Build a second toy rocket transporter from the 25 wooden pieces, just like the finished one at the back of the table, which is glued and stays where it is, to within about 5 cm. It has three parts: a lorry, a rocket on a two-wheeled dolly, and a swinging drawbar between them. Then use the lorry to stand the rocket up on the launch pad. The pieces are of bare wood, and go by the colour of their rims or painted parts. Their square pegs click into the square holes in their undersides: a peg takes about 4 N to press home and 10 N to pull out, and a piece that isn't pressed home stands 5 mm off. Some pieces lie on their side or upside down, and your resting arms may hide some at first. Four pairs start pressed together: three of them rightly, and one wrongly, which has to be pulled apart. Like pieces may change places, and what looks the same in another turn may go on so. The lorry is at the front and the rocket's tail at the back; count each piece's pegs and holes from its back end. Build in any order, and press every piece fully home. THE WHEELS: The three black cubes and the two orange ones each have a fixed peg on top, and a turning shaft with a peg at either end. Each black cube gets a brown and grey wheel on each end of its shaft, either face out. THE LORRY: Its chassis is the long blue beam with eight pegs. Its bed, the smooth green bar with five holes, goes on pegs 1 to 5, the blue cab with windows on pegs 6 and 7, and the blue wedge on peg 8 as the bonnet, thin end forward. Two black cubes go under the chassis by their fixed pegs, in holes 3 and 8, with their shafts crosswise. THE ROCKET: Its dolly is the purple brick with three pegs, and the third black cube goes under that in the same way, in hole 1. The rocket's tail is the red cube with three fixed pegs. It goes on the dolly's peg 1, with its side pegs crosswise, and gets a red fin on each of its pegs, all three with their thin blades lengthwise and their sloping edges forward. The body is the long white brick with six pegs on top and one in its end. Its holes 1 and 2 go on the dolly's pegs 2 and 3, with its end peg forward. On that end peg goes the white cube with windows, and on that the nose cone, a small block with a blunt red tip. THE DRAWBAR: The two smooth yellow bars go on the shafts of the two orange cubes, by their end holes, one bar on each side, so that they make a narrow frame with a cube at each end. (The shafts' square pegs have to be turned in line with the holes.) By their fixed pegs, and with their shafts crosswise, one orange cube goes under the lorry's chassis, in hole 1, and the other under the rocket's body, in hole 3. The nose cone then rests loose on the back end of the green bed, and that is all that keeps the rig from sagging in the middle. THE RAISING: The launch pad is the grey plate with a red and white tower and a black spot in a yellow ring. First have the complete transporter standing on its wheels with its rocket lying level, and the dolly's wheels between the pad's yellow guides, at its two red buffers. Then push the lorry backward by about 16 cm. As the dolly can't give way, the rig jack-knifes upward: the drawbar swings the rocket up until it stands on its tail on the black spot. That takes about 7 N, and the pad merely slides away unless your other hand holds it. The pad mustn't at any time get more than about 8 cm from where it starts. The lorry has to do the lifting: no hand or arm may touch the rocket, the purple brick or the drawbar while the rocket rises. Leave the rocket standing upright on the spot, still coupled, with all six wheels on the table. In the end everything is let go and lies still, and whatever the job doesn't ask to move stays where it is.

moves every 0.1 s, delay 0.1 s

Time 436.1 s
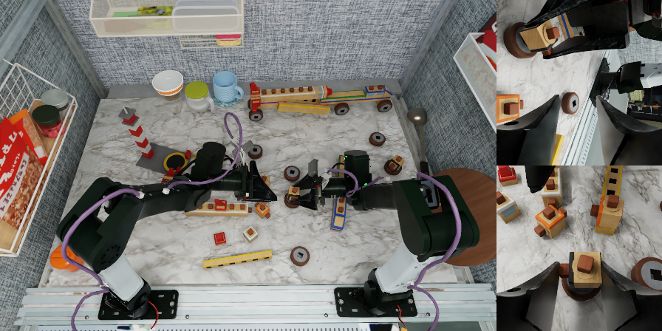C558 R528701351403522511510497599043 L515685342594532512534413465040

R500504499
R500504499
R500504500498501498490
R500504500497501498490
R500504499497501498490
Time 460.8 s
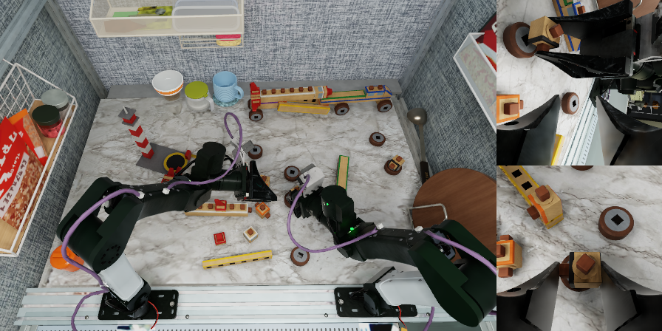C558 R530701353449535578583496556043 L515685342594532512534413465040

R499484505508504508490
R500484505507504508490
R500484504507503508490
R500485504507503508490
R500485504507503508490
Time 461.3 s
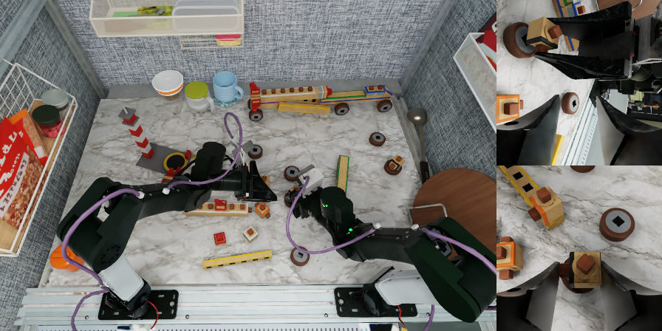C558 R529701353449534579583496555043 L515685342594532512534413465040

R500485504506503507490
R500486504506503507490
R500486504506503507490
R500486504506503507490
R500486504506503507490
R500486504506503507490
R500486504506503507490
R500486504506503507490
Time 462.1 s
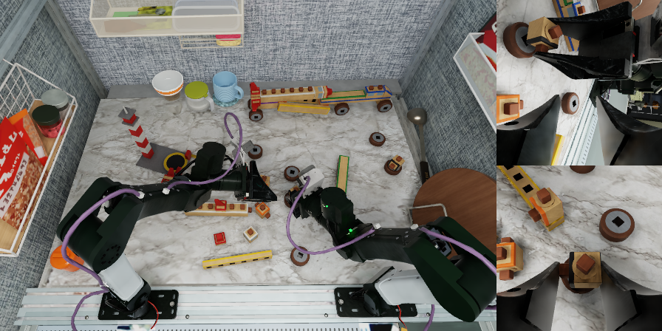C558 R529701353449533580584497555043 L515685342594532512534413465040

R499485505506502506490
R498486505506502505490
R498487505505501504490
R498488504505501504490
R498489503505500503490
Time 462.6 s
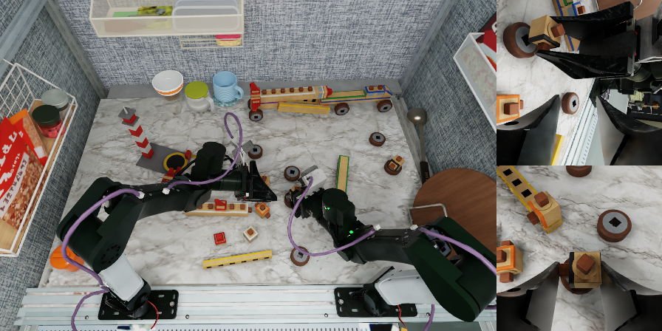C558 R530700353450531581585498553043 L515685342594532512534413465040

R498489503505500503490
R497489504504500503490
R497489504504500503490
R497489504505500503490
R497489504505500503490
R497489504505500503490
R497489504504500503490
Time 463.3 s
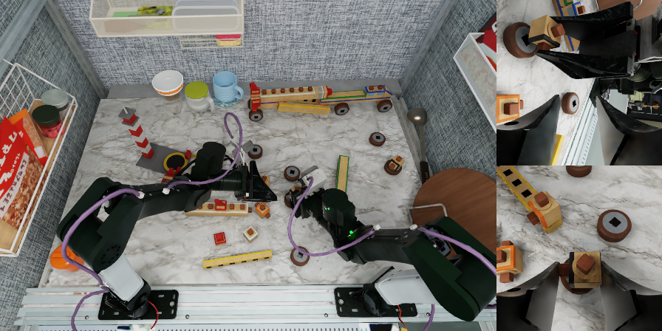C558 R530700353450530581585498553043 L515685342594532512534413465040

R498488504504500503490
R498490503504500503490
R498490503504500503490
R498490503504500503490
R498491502503500502490
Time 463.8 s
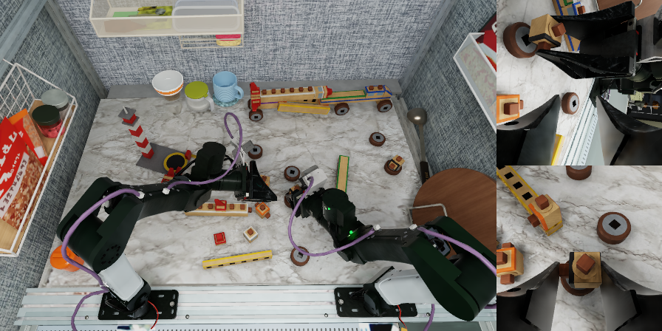C558 R530699353450529581585498553043 L515685342594532512534413465040

R498492502503500502490
R499492502503500502490
R499492502503500502490
R499492502503500502490
R499493502503500502490
R499492502503500502490
R499493502503500502490
R499494501
R499494501
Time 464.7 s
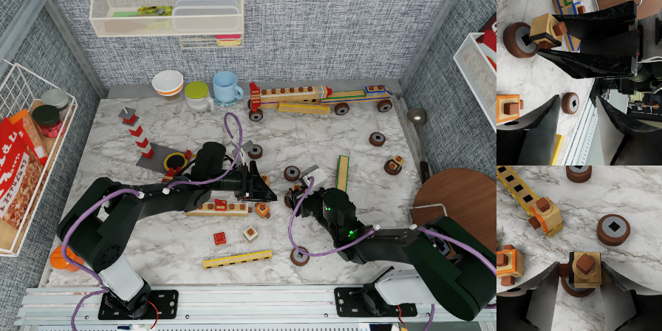C558 R530699354450528582585498553043 L515685342594532512534413465040

R499494501
R499494502
R499494502
R499494502
R499494502
R499494502
R499495502
R499496501
R499497501
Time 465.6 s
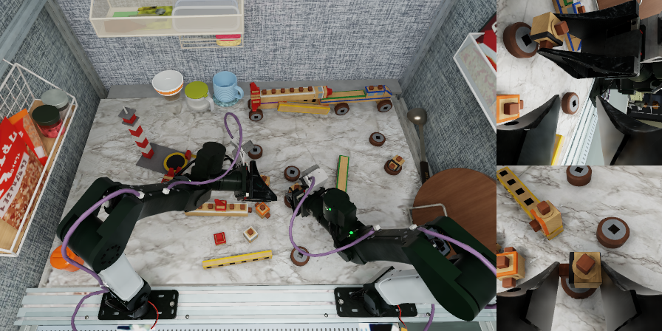C558 R529698354449526582585499553043 L515685342594532512534413465040

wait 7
R497499500
R494500500
R493499500500501501490
R494501501
R496502502
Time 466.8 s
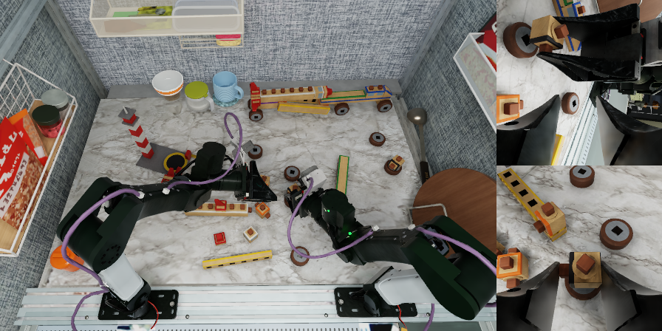C558 R528698353449526582585499553043 L515685342594532512534413465040

R497502503
R497502503
R498500503
R498500502
R498499502
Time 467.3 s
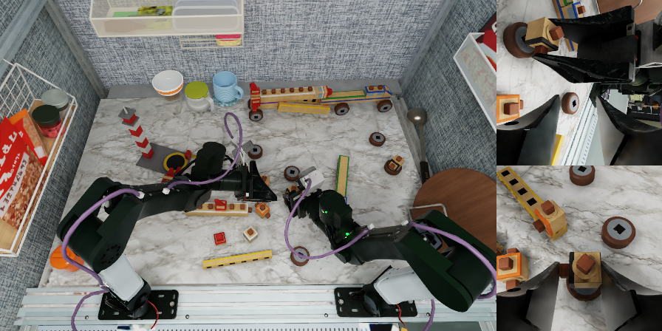C558 R527699353450526582585499552043 L515685342594532512534413465040

R499499501
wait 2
R500501501500499501490
R502502500
R502502500
R502503499
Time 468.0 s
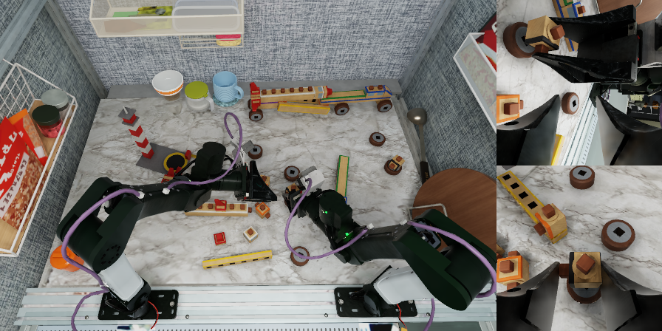C558 R527698354450524583585499552043 L515685342594532512534413465040

R502504499
R502505499
R502505499
R501504499
R501503499
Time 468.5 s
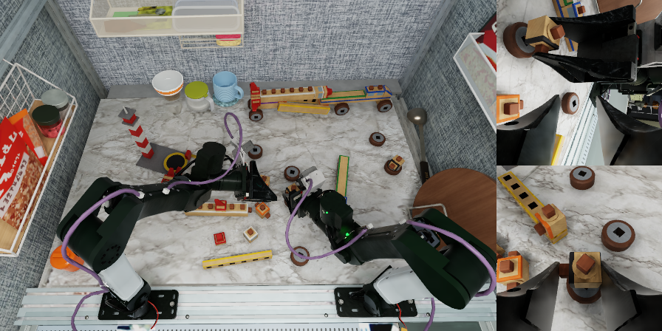C558 R527698354449524583585499552043 L515685342594532512534413465040

R501503499
R502503499
R501503499
R501503499
R502503499
R501503499
R501503499
R502504499
R502504499
R502504499
R501503499
R501503499
R501503499
R501503499
R501503499
R501503499
R501503500
R501502500
hold
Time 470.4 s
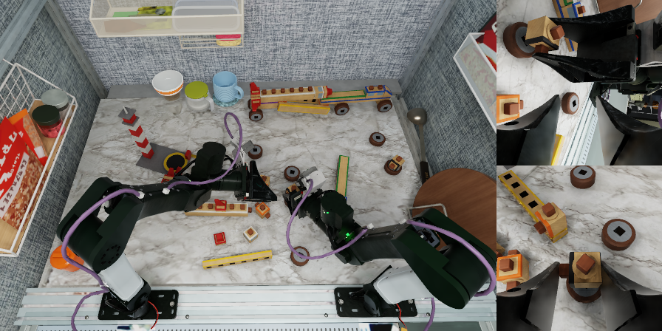C558 R527699354449524582585500553043 L515685342594532512534413465040

hold
hold
R501501499
R502502499500499499490
R502502500
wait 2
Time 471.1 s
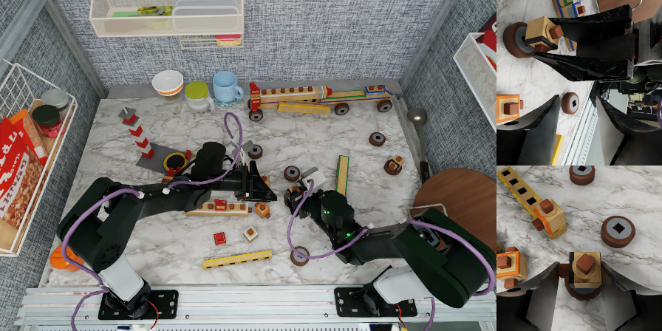C558 R528700353449525582585500553043 L515685342594532512534413465040

hold
hold
R500505500499500499490
R501511499498500498490
R501512499497500497490
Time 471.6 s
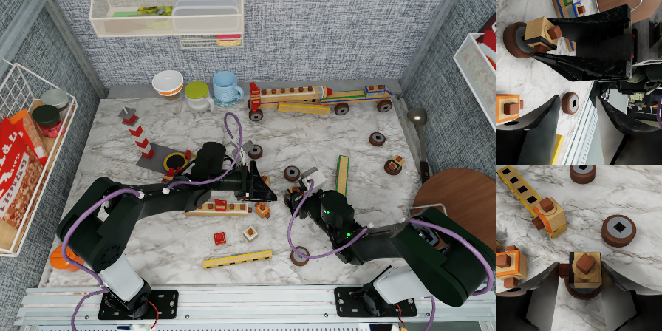C558 R528701353448526582585500553043 L515685342594532512534413465040

R501510499498500497490
R502509497498500498490
R503513496497500497490
R504518494496500496490
R506522493495500495490
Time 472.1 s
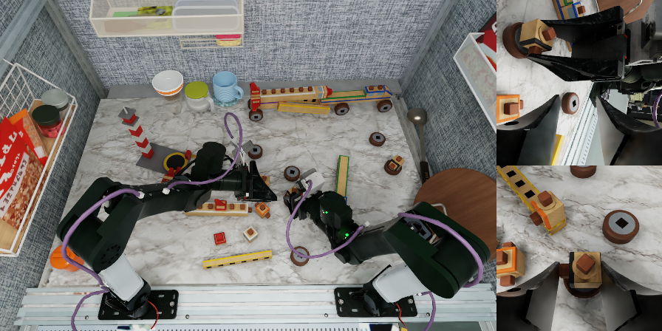C558 R528702353448527581584500554043 L515685342594532512534413465040

R507526491493500494490
R508530489492501493490
R509533488491501492490
R510536486490501491490
R512539485488501490490
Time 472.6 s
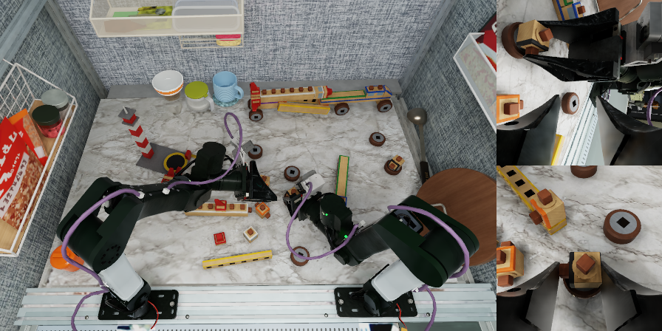C558 R528704354448525582584500554043 L515685342594532512534413465040

R513543483486501489490
R513543483486501489490
R513543483485501489490
R514543482485501489490
R514543483485501489490
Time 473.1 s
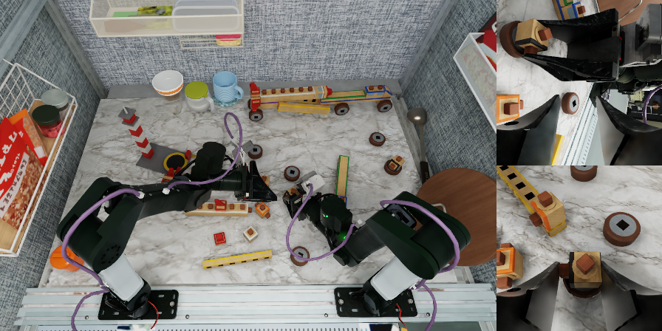C558 R528704354447523582584499554043 L515685342594532512534413465040

R511535485487501490490
R509526488489501492490
R507518490492501494490
R506510494494501495490
R503502497497501497490
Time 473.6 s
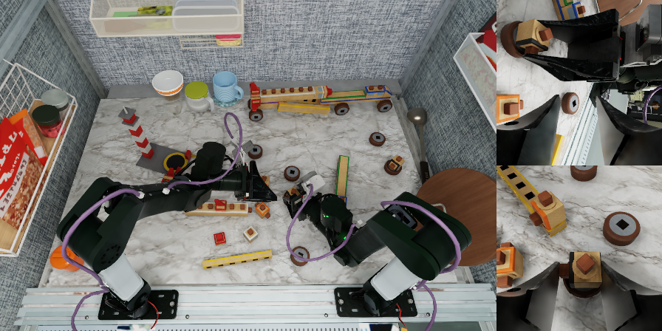C558 R528703354448523582584499554043 L515685342594532512534413465040

R501494500500501499490
R500494500
R500494501
R500495501
R500496501
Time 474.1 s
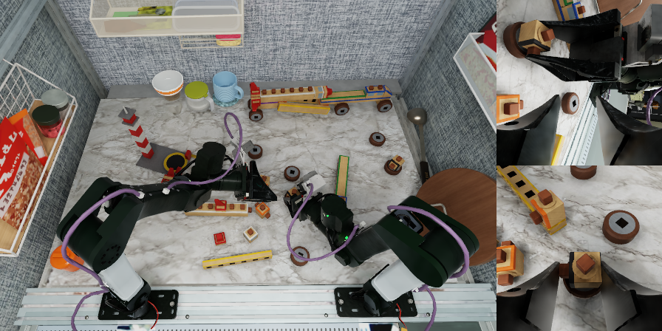C558 R528703353448524582584499554043 L515685342594532512534413465040

R500496501
R500496501
R500496501
R500495501
R500496501
R500496501
R499496501
R499495501
R500495501
R500495502501501500519
R500495502501501500519
R500495501501501500518
R499495501
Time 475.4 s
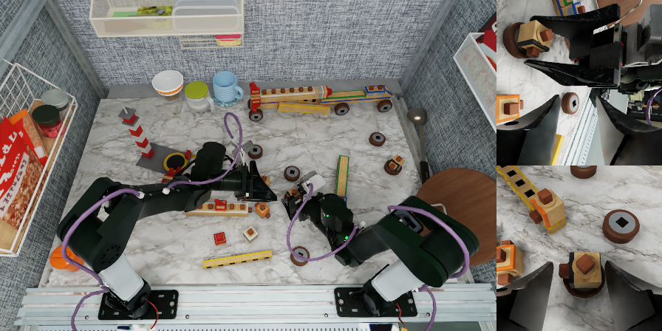C558 R528703353448525582584499554060 L515685342594532512534413465040

R499495501
R500496501
R500495502
R502490498 L489497500503497503500
R504484494 L479493500506494507500
R506478491 L469490499508491511500
R508480488 L462488500510489513500
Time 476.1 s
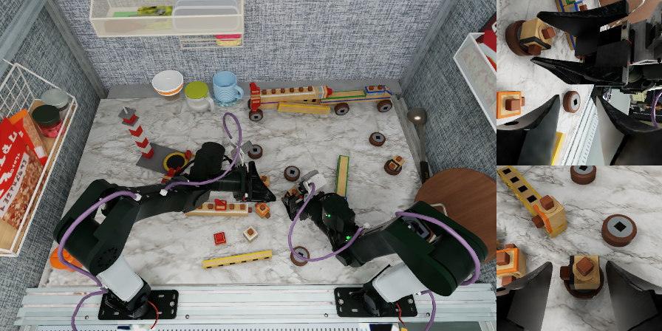C558 R528697353447520583584499554061 L512683342593534515538415463040

R507488489495501497500 L460492502510489515500
R507497490492502495500 L459501501508489517500
R500502501487504494513 L459508499505490519500
R492499513485506495513 L458509498505490520500
R482496528483509496510 L459507498504491520500
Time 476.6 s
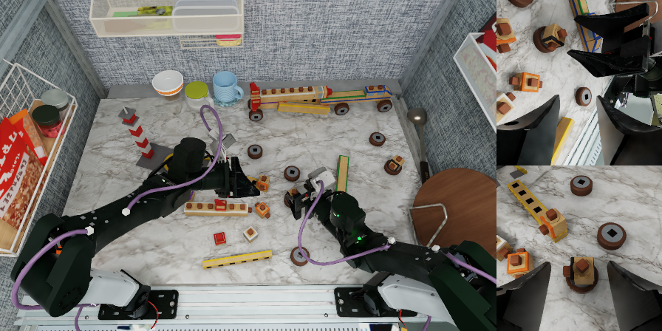C558 R530691351448522583585500553069 L501676342586542530551426457040

R478499534482510496500 L461504499505492519500
R482507529482510496500 L468502500504494516500
R484510528482511496500 L468497502505494516500
R483508528483512496500 L468492504506494516500
R485504524487511496500 L472491504506495514500
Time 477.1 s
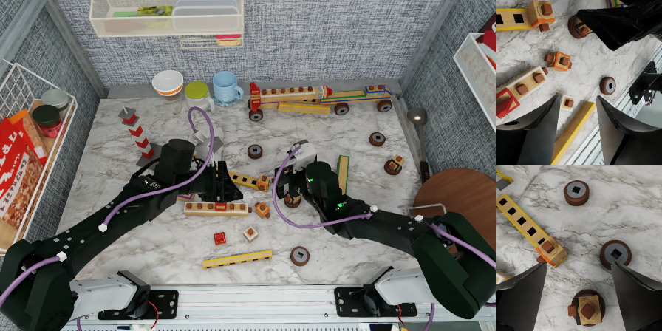C558 R522690364457538582589506544074 L489677341574555538567439458040

R483503526487512496500 L469489503506495516500
R484505526486513495500 L465490502506495518500
R487504522488511496500 L470493502505496515500
R486505523488511495500 L466491501505496517500
R487508521487512494500 L462491500505496519500
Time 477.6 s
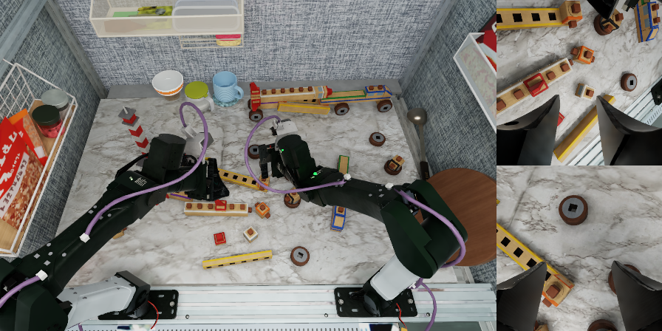C558 R515691377467550580594509533074 L480674342563563545578453458040

R482508527487514494500 L458488500505496522500
R481509527487514493500 L455486500506496523500
R487511520488514493500 L455487499505497524500
R491510515489513492500 L456490498503497524500
R494509511490512492500 L459492497502497522500
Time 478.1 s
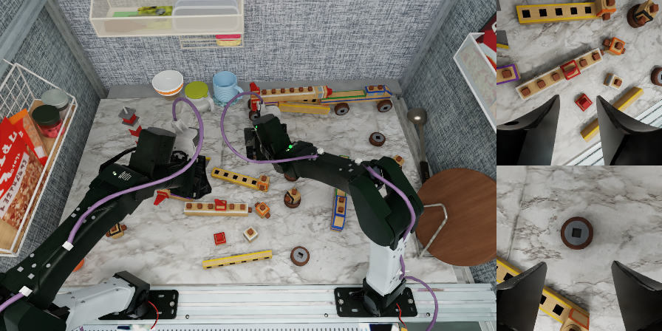C558 R506694389479561576598508520074 L468669342546572551587474458040

R495508509492511492500 L461494497501498521500
R498505502494508494500 L470497497500498516500
R499504500495507494500 L473496497500499515500
R500503500495506494500 L476495498500499513500
R497499503497506495500 L478495499500499511500
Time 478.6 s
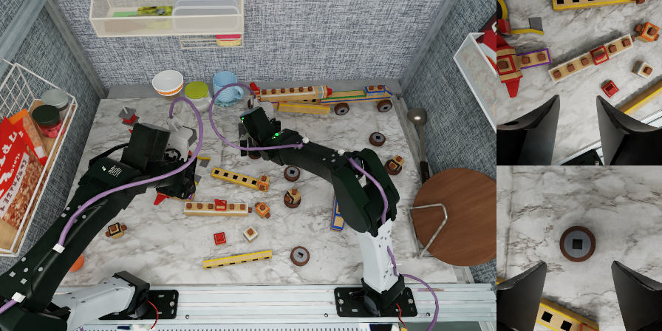C558 R504698394489568573599505511074 L459667341532578553590490458040

R498502501498505495500 L482498500500499509500
R501504498498504495500 L486502500500499507500
R500505498498503496500 L489505499500499506500
R499504500499503496500 L491506500500499505500
R499503501499503497500 L491508499499498505500
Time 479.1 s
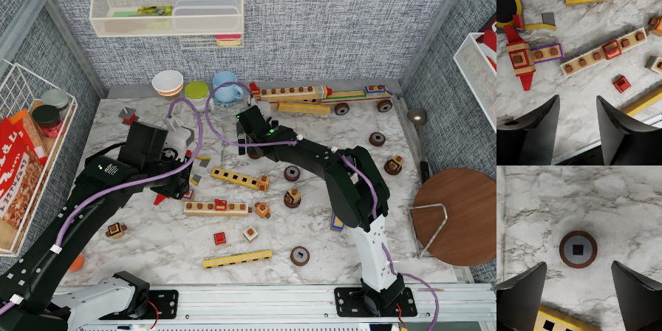C558 R503701396492570571600503508074 L456666342527580554591497458040

R499502502500503497500 L491510499499499504500
R499499501500503497500 L492509499499499504500
R500496500501503497500 L493508499499499503500
R500494500501503497500 L494505500500499503500
R501493500501502498500 L494504500500498503500
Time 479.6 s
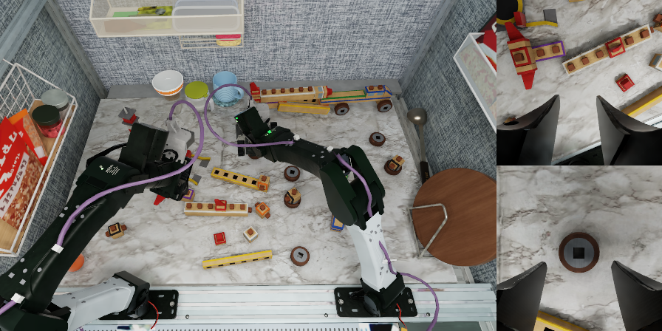C558 R503704396493571570600502507074 L455668341526581553591498458040

R500493499501502498500 L494504500500498503500
R500493499501502498500 L494504500
R500493499501502498500 L494504500
R500493499501502498500 L495504500
R500493499501502498500 L495504500
R500493499501502498500 L495504500
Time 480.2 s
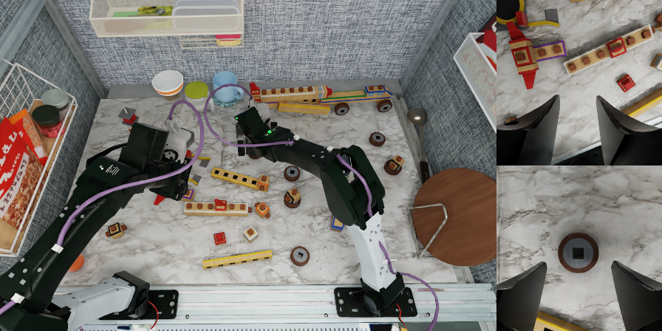C558 R503703397494571571600502507074 L455668341525581553591499458040

R499494499 L495504500
R499496498 L495504500
R500498498 L495504499
L496503499
L498502500
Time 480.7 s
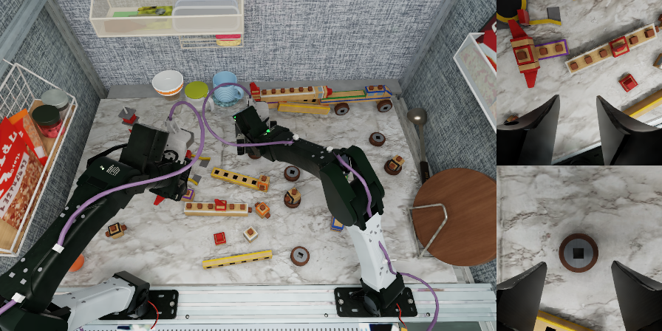C558 R503702397495570571600501506074 L454668341524581553591500459040

hold
hold
R499507501
R499513503
R499516504
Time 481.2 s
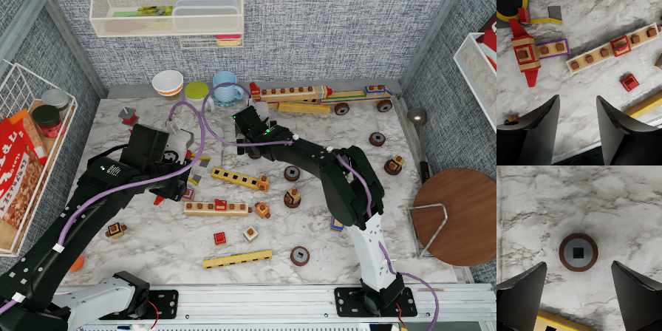C558 R503702397496570571600501505074 L454669341523581553591500460040

R499519505
R498516507
R498513507
R499511507
R499511507
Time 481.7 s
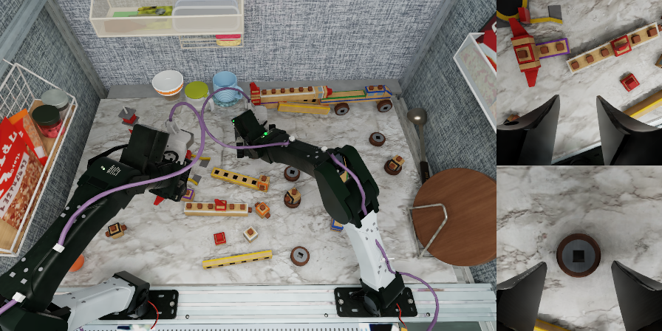C558 R503707397497571570600499505074 L454669341523582553591500460040

R500512508
R501514507
R501512506
R502508505
R502505505
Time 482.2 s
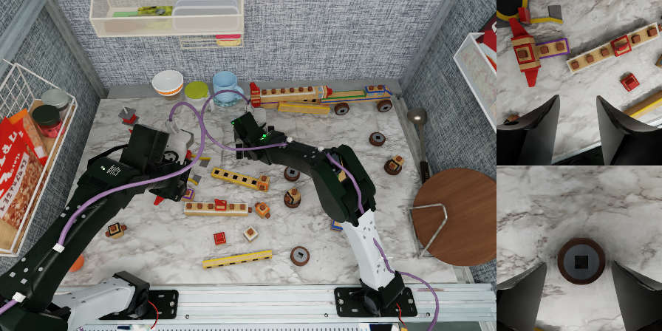C558 R502710398496571571600500505074 L454669341523582553591500460040

R502504505
R502505504
R502505504
R502505504
R503505504
R503505504
R502505503
R502505502
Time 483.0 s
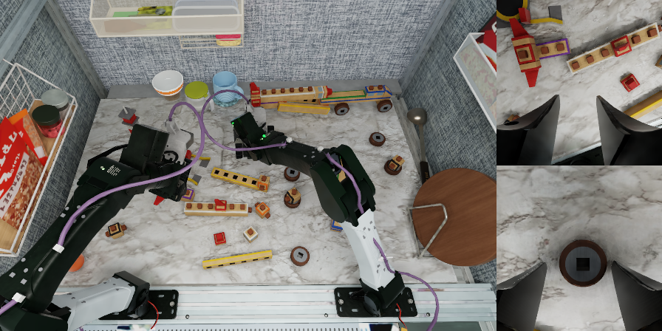C558 R501710399496570571600501505074 L453669341523581553591500460040

R502506501
R502505501
R502505501
R502505501
R502505501
R502505501
R502505501
R503505500
R503505500
R503504499
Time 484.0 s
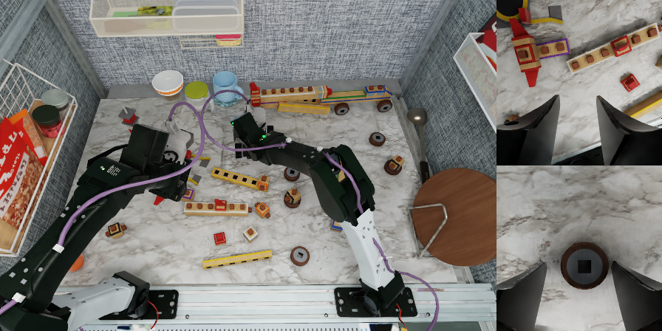C558 R501710399495569572600501505074 L453669341523581553591500460040

R504505499
R504505499
R504504499
R504505498
R504505499
R504505499
R504505499
R504505499
R504505498
R504504498
R503504498
R502503498
R502503498
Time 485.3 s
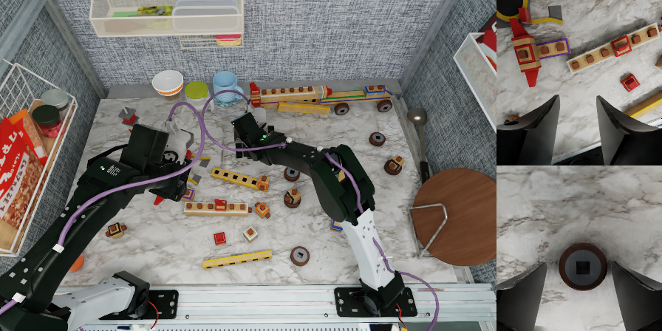C558 R501710399496569572600501505074 L453669341523581553591501460040

R502503498
R502503498499499500460
R502503498499499500460
R502503498499499499460
R501502498498499499460
R501502498498499500460
